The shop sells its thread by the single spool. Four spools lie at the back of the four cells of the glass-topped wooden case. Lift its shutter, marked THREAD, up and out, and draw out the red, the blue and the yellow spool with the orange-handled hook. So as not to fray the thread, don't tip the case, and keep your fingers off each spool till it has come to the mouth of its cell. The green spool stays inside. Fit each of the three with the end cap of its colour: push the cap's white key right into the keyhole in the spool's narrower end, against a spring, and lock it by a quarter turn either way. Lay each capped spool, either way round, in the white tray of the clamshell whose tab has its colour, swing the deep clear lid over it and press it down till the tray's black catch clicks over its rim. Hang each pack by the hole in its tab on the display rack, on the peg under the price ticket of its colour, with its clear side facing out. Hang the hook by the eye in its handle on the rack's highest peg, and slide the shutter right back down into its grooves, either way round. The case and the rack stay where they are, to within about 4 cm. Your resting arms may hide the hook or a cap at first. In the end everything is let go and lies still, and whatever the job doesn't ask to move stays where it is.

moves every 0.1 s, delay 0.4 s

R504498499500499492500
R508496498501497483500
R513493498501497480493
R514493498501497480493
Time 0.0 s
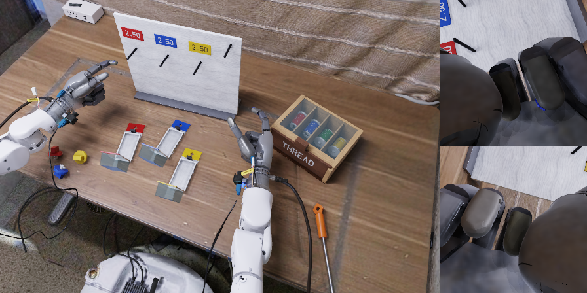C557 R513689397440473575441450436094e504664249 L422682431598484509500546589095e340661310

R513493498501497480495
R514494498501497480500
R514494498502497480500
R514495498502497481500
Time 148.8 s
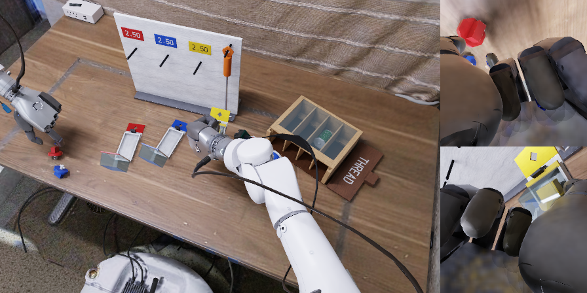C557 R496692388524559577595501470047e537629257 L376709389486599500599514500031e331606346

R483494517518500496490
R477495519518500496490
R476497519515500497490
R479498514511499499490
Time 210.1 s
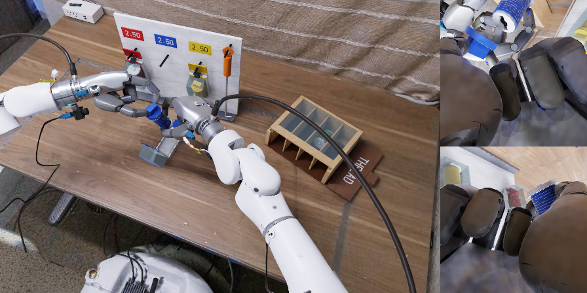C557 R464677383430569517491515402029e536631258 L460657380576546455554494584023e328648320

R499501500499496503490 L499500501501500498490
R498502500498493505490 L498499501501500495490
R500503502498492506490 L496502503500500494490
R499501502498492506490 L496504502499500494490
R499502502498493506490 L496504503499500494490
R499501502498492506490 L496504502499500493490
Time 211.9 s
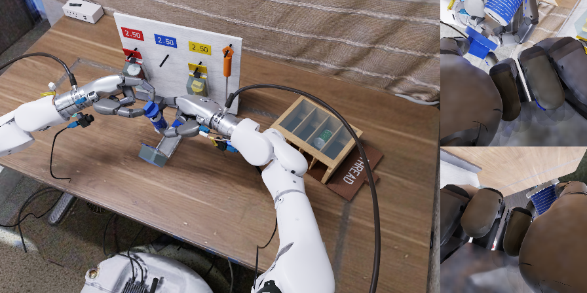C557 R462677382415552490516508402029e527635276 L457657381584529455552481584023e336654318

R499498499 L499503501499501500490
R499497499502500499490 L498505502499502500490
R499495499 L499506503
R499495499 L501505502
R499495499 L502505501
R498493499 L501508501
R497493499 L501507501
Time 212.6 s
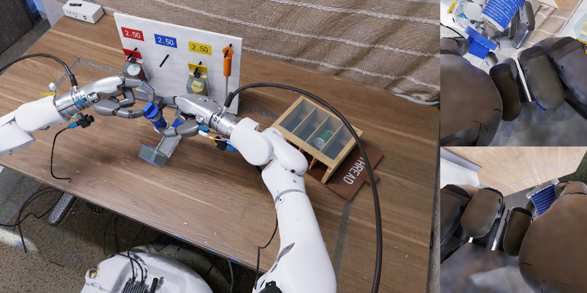C557 R462676382416553491517509402029e527635275 L457658381584529453553481583023e337654319

R496494499 L500507501
R496494499 L500507501
R496494500 L500507501
R496494500 L500507501
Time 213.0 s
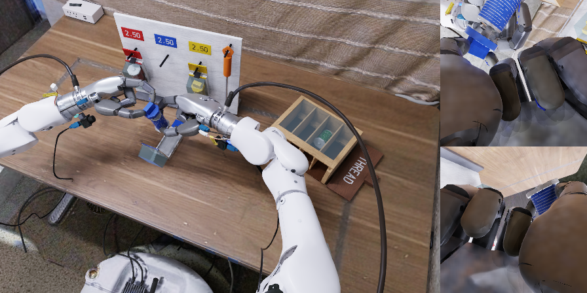C557 R463676382416554491516508402029e528634274 L457658381584528453553480583023e338655320

R496494500 L500507501
R497494500 L500507500
R497495500 L500506500
R497495500 L500506500
R497495500 L500507500
R497496500 L500507500
R497496500 L500507500
R498497500 L500507500
R498497500 L500508500
R498498500 L500508500
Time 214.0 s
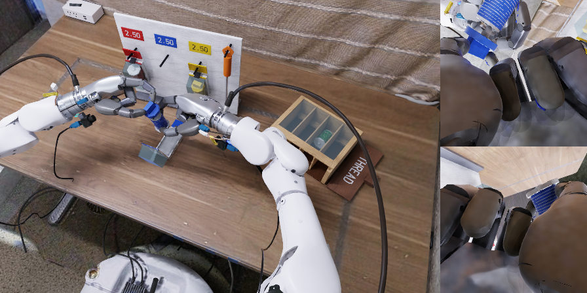C557 R463676382416554491516508402029e528634274 L457658382584528453553480583023e338654320

R498498500 L500508500
R498498500 L500508500
R499498500 L500508500
R499498500 L500509500
R499498500 L500509500
L500509500
L500509500
L500509500
L500509500
L500509500
L501509499
L502509498
L501509497
L499510496
L497512497
L497512499
L498512500
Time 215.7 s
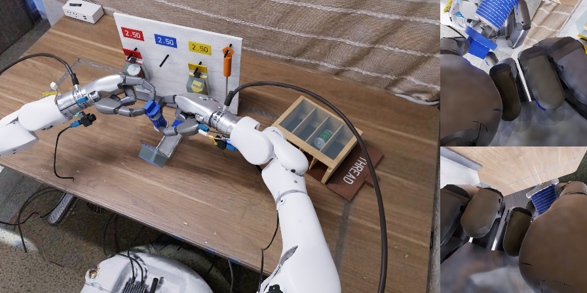C557 R462675381416554491516509402029e528634274 L458657382584527453552479583023e338654320

R502501501 L498512502
R502501501 L500512502498500502490
R502501501 L502512503498500502490
L502511501498500503490
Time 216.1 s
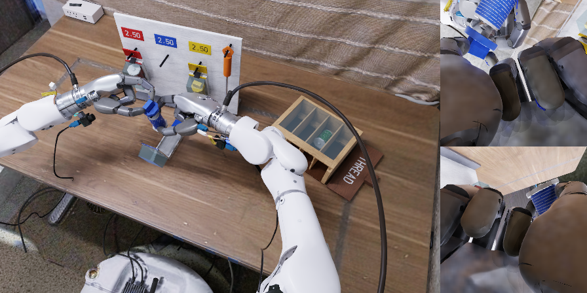C557 R462675381416553491517509402029e528634274 L457657382584527454552479583023e338654320

L503510499499500503490
L502511497
L501511496
L499511497
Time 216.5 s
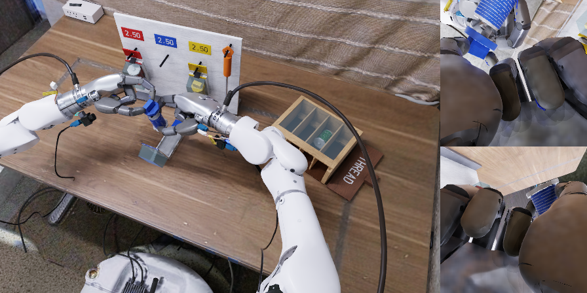C557 R462675382416553491516509402029e528634274 L457657382584527453553479582023e339655320

L498511498
L498512498
L498512498
L499512498498500503490
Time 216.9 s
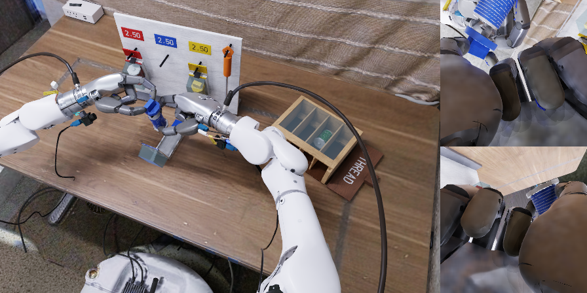C557 R462675382416554491516509402029e528634274 L458657382584527453552479583023e339654320

L499512498498500503490
L499512498
L499512498
L499512498
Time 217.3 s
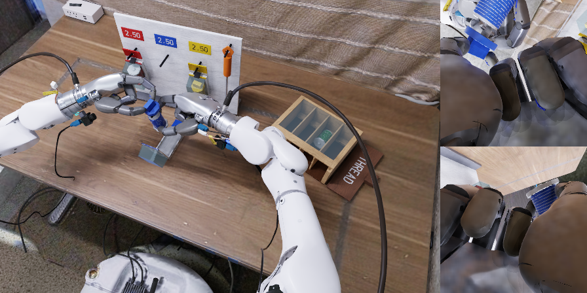C557 R462675381416553491516509402029e528634274 L458657382584527453553479582023e339654320

L499512498
L499512498
L499512498
L499512498
L499512498
L499512498
R501503500 L498509498
R501506501 L498506497
R502508501 L497503497
R503508501 L498502497
R504507501 L499503497
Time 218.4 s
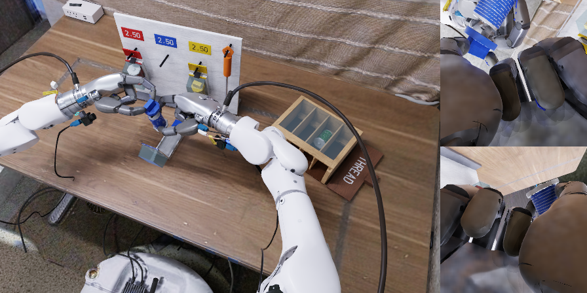C557 R462675381416554491516509402029e528634274 L458657382584527453552480583023e339654320

R505507500 L499503497
R504507500 L499502497
R504507500 L500503497
R504506499 L500502497
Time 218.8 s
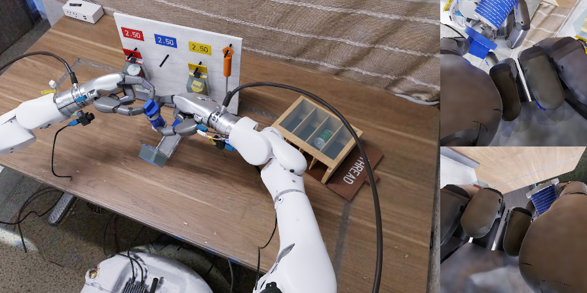C557 R461675382416553491517510402029e527635275 L457657382584528453553481583023e337654320

R503505499
R502504499
R501504499
R501503499
R500503499
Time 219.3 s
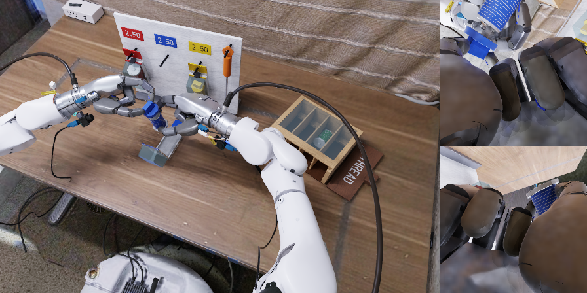C557 R462676382416553491517510402029e527635275 L457658382584528453553482583023e337654319

R500502499
R500502499
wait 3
R499501500499502498490 L500498501501500499490
R499501500498503496490 L499497501502500498490
R498498499499501497490 L500499502
R499496499 L500500502
R499496499 L501501502
R500494500 L501502502
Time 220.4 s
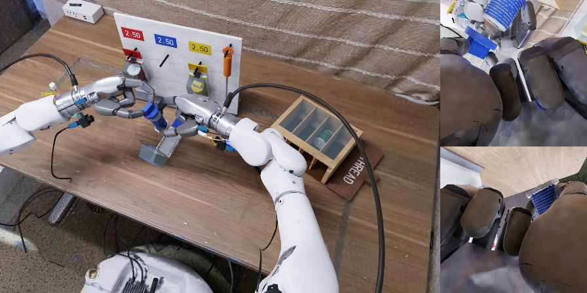C557 R462677382417555492515508401029e528635274 L457658381583528453553481582023e337654319

R500495501 L501501501
R500497501
R500498501
R500498501
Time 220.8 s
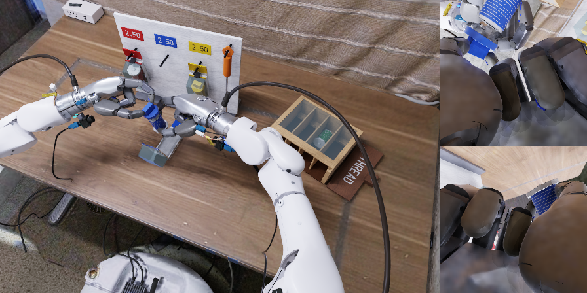C557 R462676382418556492514507401029e529634273 L457659381584528453553480582023e338654319

R500498501
R500498501
R500498501
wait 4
R499498500 L500502500
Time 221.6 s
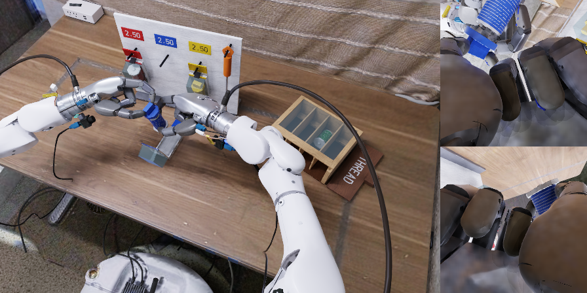C557 R462676382418556492514507401029e530634272 L457659381584528453553480582023e338655320

R499496500 L500504500501499501490
R499495500 L501505501
R500495499 L500504500
R499496499 L500504500
R499497500 L500504500
R499498500 L499504500
R499498500 L499503500
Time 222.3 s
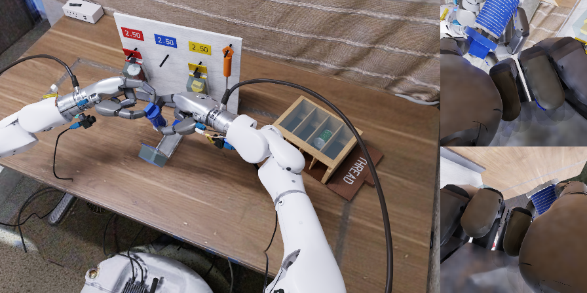C557 R462675382418556492514507401029e530633272 L457659381584529454552479583023e338655320

R499498500 L499503500
R499498500 L499503500
L500503500
L500502500
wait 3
R500499500502505501490 L500501500498495500490
R500499500503510502490 L499501499497491499490
R499501496502512502490 L499504495497489499490
R500503496502512501490 L499505495497488499490
R499502496502512501490 L499504495497488499490
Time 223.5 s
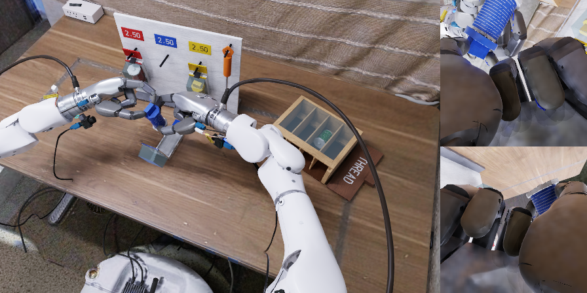C557 R461674382418556494513508401029e531633271 L457659382585529455551479584023e338655319

R499501496502513502490 L499503495497487499490
R499501496503513502490 L499503495497487500490
R499502496503513501490 L499504495496487499490
R500502497502513501490 L500504495496487499490
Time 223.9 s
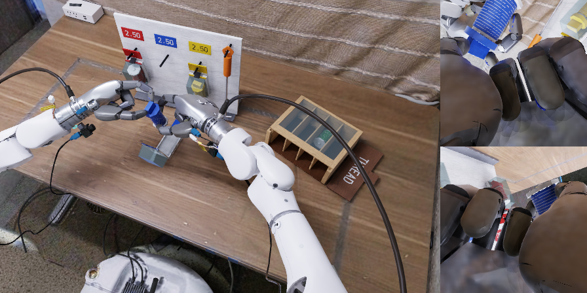C557 R462674383417555510496512401029e533634261 L457659382592525469536482592023e333658310

R500501497502513501490 L500504495496487499490
R500500498503514501490 L500502496496487499490
R500500498503514501490 L500503496496487498490
R500501498503513501490 L500503496496487498490
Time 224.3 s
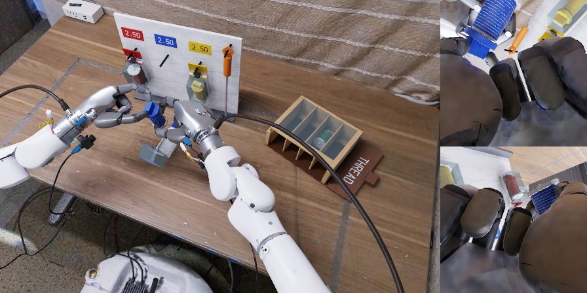C557 R461674382419552528477515404029e534635253 L457660382596523487517484597023e330661300

R500501499503513501490 L500504497496487499490
R500500500503514502490 L500503497496486499490
R500500500503515502490 L500502497496486498490
R500502500502509501490 L500500497496492498490
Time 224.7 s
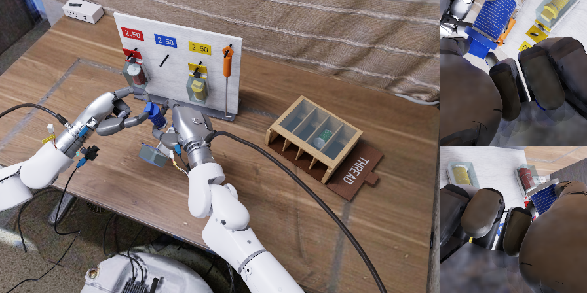C557 R461674382425549545458518411029e533638248 L457660381598521505498488599023e332665291

R501504501501503500490 L500499497498498499490
R503503501 L500498498
R503502501 L501498498
R504502501 L501498498
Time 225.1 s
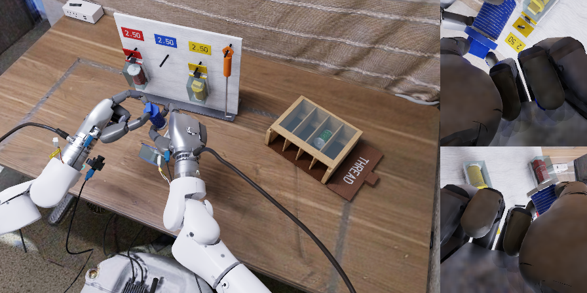C557 R461674382434546559442519421029e529644247 L457660380596520522479492597023e338669283

R504502501 L501498498
R504502501 L501498498
R504502501 L501498498
R503502501 L501498499
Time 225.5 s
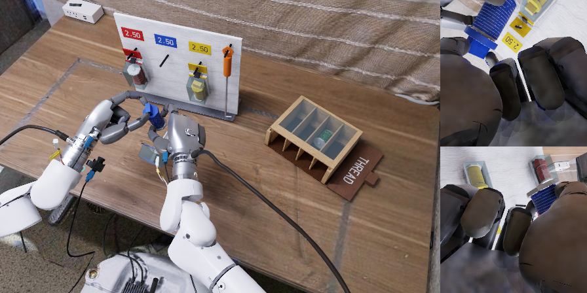C557 R461675382434545560442520421029e528645246 L456660380595520523478493597023e338669282

R503502501 L501498499
R503502501
R503502501
R503502501
R503501501
R503501501
R503501501
R503501501
R503501501
R503501501 L501499499500500500515
R503501501 L501499499500500500515
R503501501 L501499499500500500512
R499501499 L500498501
R498501498 L499498502
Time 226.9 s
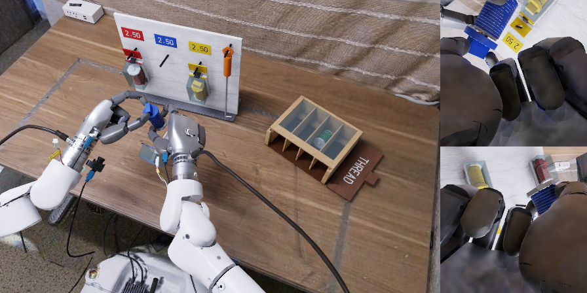C557 R461675382434545560442520421029e528646246 L457660380595520523478493597023e338669282

R498501499 L499498502
R498501499 L499498501
R498501499 L485496498
L471494495500501500500
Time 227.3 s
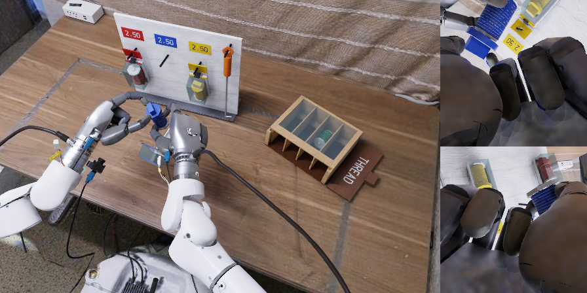C557 R462675383435545561441521422029e528646246 L457660380595520523478494597032e338669282

L477498496
R499506503501494493490 L480502499503502505500
R499511506502489487490 L477503499505505509500
R505514509502488484490 L473505503507507513500
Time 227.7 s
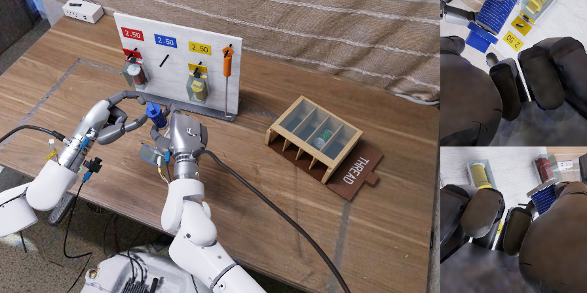C557 R462675382435545561441521422029e528645247 L454659379596519522479493597032e336668281

R507513511502489484490 L475506504508509514500
R507513511502489484490 L476507505509509515505
R506512511502488484490 L475509507509508516505
R505512511502488484490 L475510507509509516505
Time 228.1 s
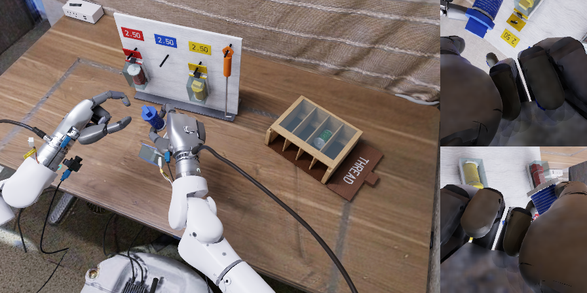C557 R460678383434552555453529417029e529644248 L445659378595527518485487598032e325662281

R505511512503488484490 L476509506508509515500
R504510513503488485490 L476509507508508516500
R504510513502488485490 L476509507509509516500
R504509513502488484490 L476508507509509516505
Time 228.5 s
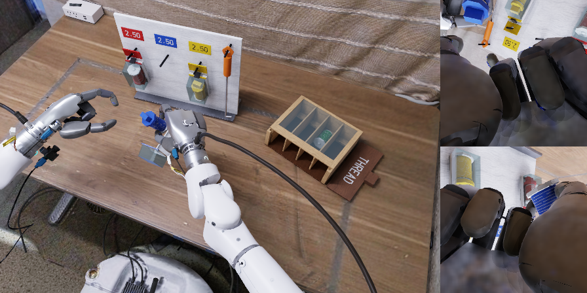C557 R461684386439565545477539411029e531640254 L436661378589544509503474596036e313651287

R503508513503488485490 L475509507509509516505
R502508513503488485490 L476508506509509515500
R502509513503488485490 L476508507509509515500
R501508513503488485490 L476508507509509516500
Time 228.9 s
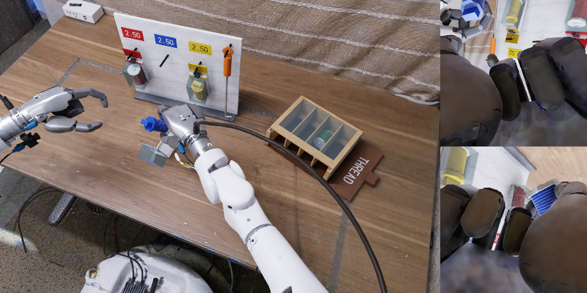C557 R461690389448577536504545411029e531637262 L428664380578562504523465591039e305639293

R501507514503488485490 L476508507509509516500
R500507514503488485490 L477508507509509515500e500495504
R500507513503488485490 L477508507509509515500e502502501
R499507513503488485490 L478502509509508514500
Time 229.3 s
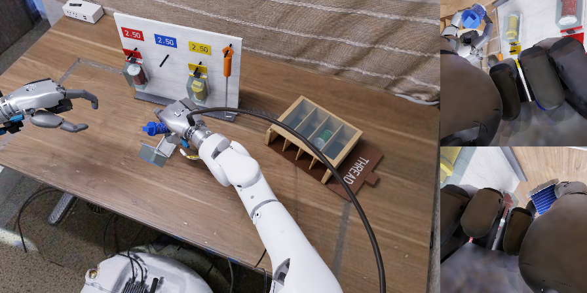C557 R462695392460586531530544415029e530634271 L419667381564577503543462582042e301628299

R499506513503488485490 L478500510510508514500
R498506513502487486490 L478503508510509515500e502497507
R498507513502487486490 L478505508509509515500e504504506
R498507513503488485490 L480501509509508513500
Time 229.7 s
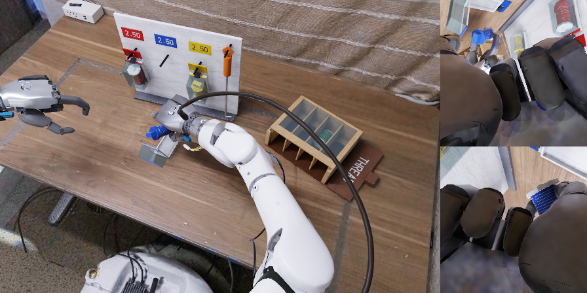C557 R463701396476593528554537425029e526631281 L410672381545589505562465570042e300623302

R497507512503487485490 L480500509509508514500
R496508511503487485490 L479503507509509515500e504499509
R497508512502488485490 L479504506509510515500e505506508
R496507511502488487490 L483502507508508512500
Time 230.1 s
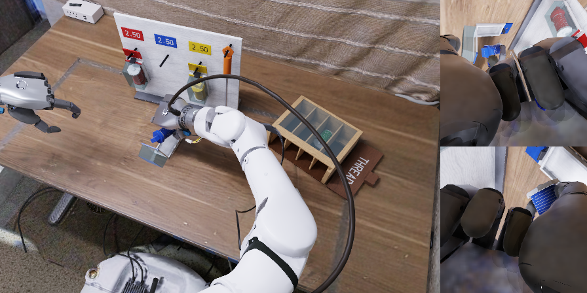C557 R463706399492596528574525438029e521626292 L402675382526596512578472556042e301621305

R496505510502490489490 L486500507507507510500
R497504508502492491490 L487501505506506509500e504507505
R497502504501495495490 L493500503503503505500e505515501
R498499502 L497498504503502502500
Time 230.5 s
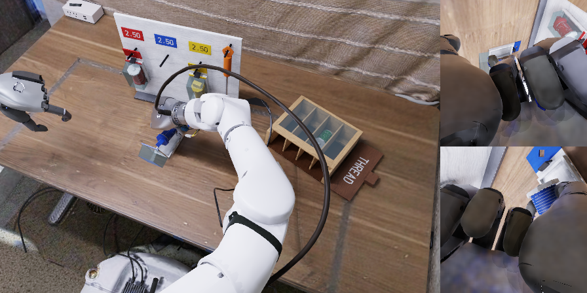C557 R463711403508595531588509453029e514622301 L393678384507598521590485542042e302620308

R499498502 L495498504504502503500
L493500503503503505500
L494501501503504505500
L493501502503503505500e503504503
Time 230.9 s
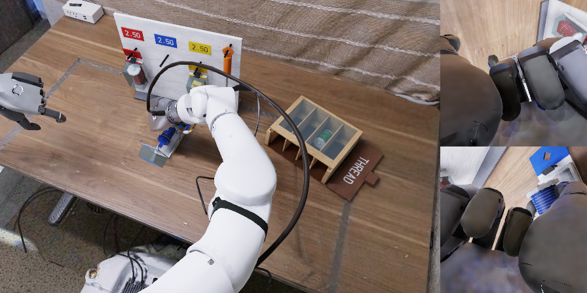C557 R463713405514593534592500462029e508619305 L389679385498596527594492534042e304621310

L494500501503503504500e503505502
L498498502502502502500
L501497502
L501498501
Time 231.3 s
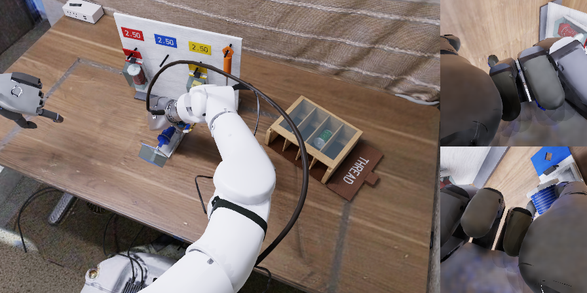C557 R463713405514593534592500462029e508619305 L386680386493595531595498530042e304621311

hold
hold
R500505500
R501511500
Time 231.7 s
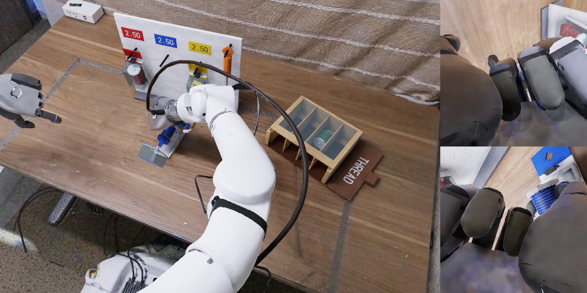C557 R463713405514593534592500462029e508619306 L385680386491594533596500528042e304622312

R500515499
R499516498
R498514498
R499513498
R499509498500500500514
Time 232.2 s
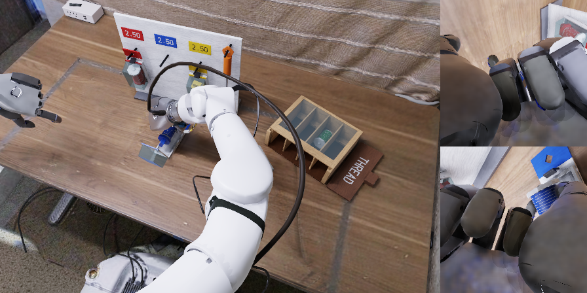C557 R463714406514593535592500462029e507620306 L385679386491594533596500528042e304622312

R499505498500500499512
R500502499500500500509
R500501499
R501502499
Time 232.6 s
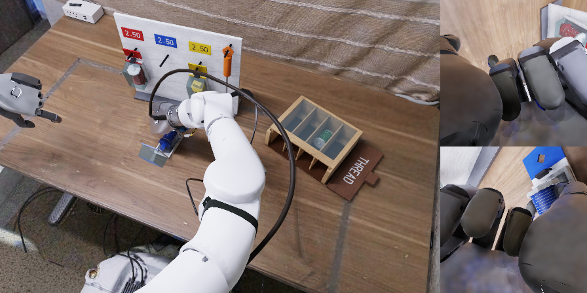C557 R463719406514593535592500462029e504622306 L385679386491594533596500528042e304621312

R501502499
R501493499
R501483499
R501476501
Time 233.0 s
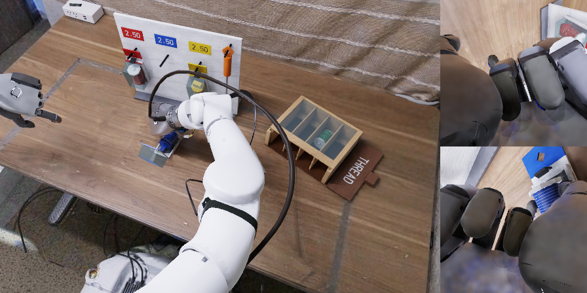C557 R462719405514593535593500462035e504622306 L385679386491594533596500528042e304621312

R501473503
R501483502
R501492502
R501498501
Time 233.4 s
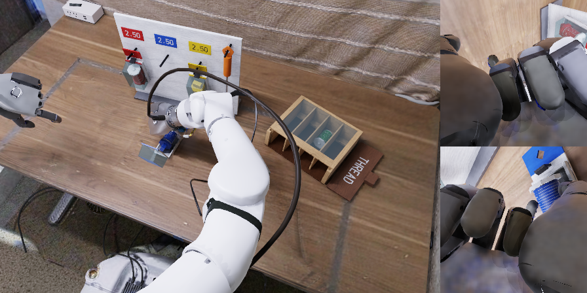C557 R462716404514593534593500462035e506621306 L385679386491594533596500528042e304621312

hold
hold
R498478494504501498509
R495457487508502496509
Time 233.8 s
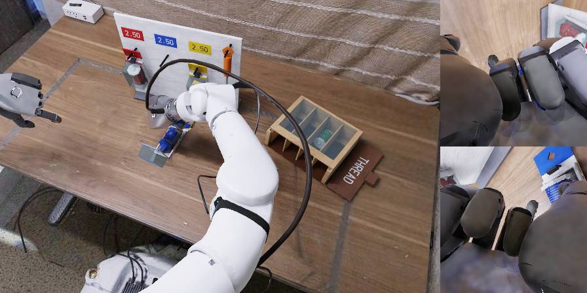C557 R463711405514593535593500462035e510619304 L385679386491594533596500528042e304621312

R492447482512501496513
R493448479514502495510
R491458474515503494517
R488466471515502493513
R486478468515502494514
R486486469516502494510
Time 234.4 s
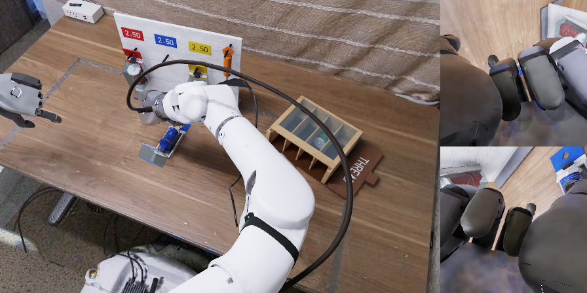C557 R461695401521586545591499459048e522617296 L385679386491594533596500528042e304621312

R486498467515503494505
R484507465514503494500
R483522466512502495500
R484531469510502496500
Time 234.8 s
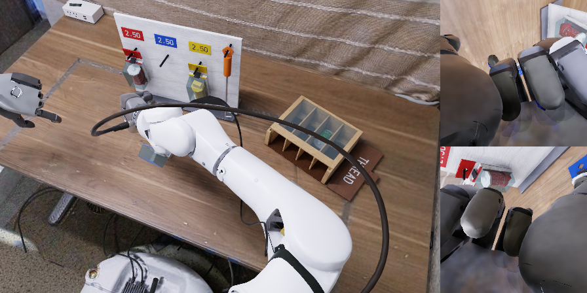C557 R457681392532570563589500454068e531619284 L385679386491594533596500528042e304621312

R488531474506502497500
R489528479503500499500
R491523486502500499500
R495521489502501499500
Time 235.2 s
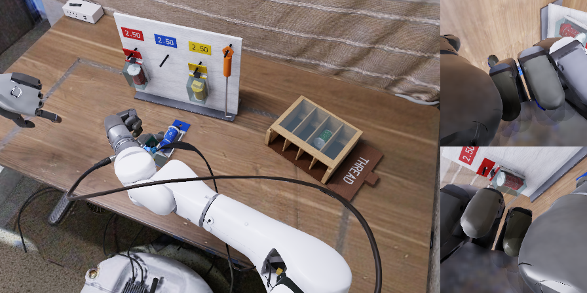C557 R454682382542549576587503450070e532628275 L385679386491594533596500528042e304621312

R495517492
R496515493501501499500
R498511495
R496510495501500500500
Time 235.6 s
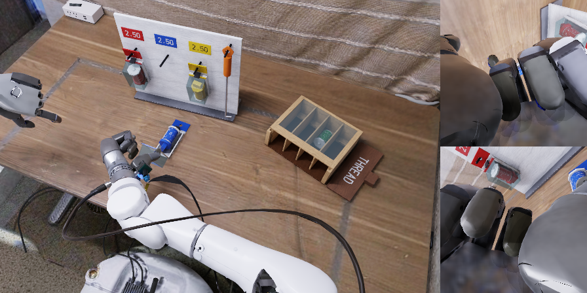C557 R451690376545542579586504449070e529636270 L385679386491594533596500528042e304621312

R497509496
R497510495501500499500
R498508495
R498506496
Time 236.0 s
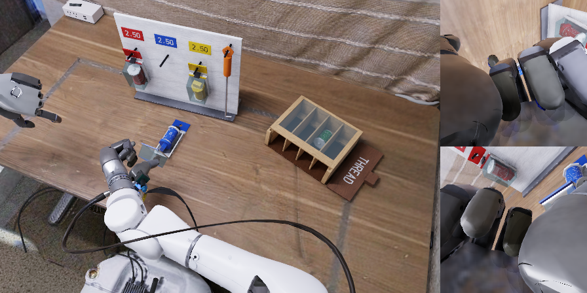C557 R450694374546539580586504448070e527639269 L385679386491594533596500528042e304621312

R499503498
hold
hold
R502508504
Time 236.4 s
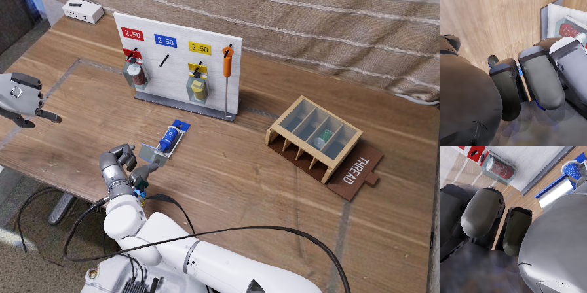C557 R449697373546538580586504449070e526641268 L385679386491594533596500528042e304621312

R504513507
R505515507
R503512506500499500500
R502509505
R502508504
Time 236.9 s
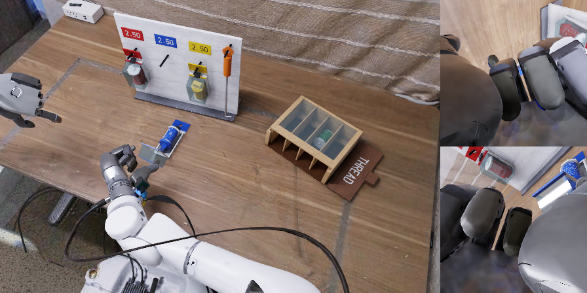C557 R450699374546538580586504449070e526642268 L385679386491594533596500528042e304621312

R501507504
R500506504
R501506504
R501505503
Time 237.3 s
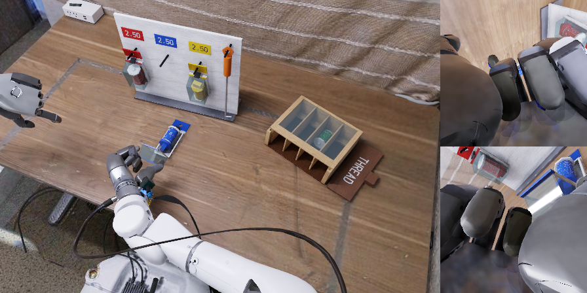C557 R451703376546538581586504449070e525643268 L385679386491594533596500528042e304621312

R500503502500500500460
R499500501500500500460
R499499501500500501460
R500499501500500501460
